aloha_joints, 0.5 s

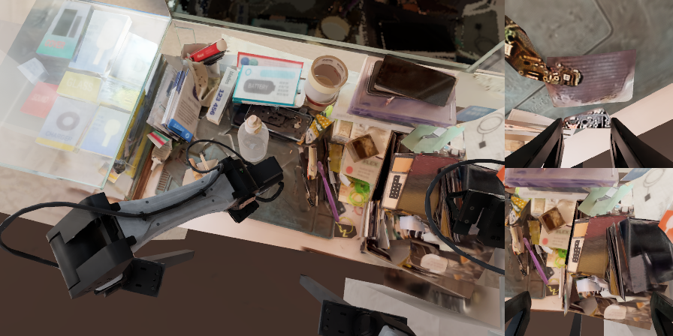R joints -12 76 99 -83 -5 -12, 277 -354 333, 50 -2 -87, 2 -100 3, 98. L joints -48 113 77 -59 0 -9, 227 62 44, -5 6 -100, -63 -78 -1, 41. Camera 151 0 776, 24 5 -97, 20 -98 0
[-0.829, 1.967, 1.343, -1.026, 0.000, -0.151, 0.41, -0.216, 1.329, 1.726, -1.446, -0.089, -0.215, 1.00]

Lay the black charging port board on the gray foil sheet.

[-0.805, 1.925, 1.274, -0.929, -0.007, -0.209, 0.30, -0.216, 1.329, 1.726, -1.446, -0.089, -0.215, 1.00]
